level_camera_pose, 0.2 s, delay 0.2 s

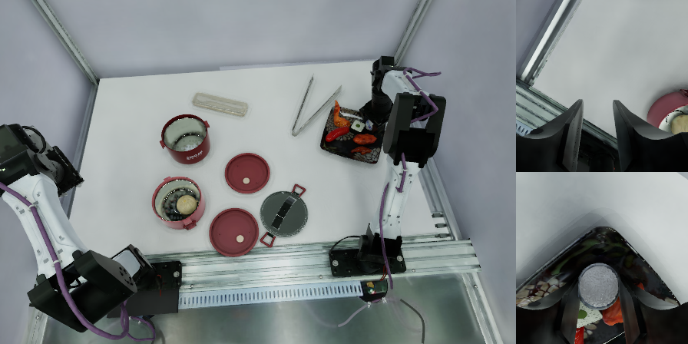R 374 856 623, 31 94 14, 50 -4 -87, 41. L -482 682 321, -35 84 42, 77 0 64, 33. Camera 888, -2 89 46, 100 2 0
R593714406531594514550496413041 L379670330465584542577500564033

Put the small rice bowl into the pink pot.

R592704405531594515551497414022 L376671317457583535563500578034
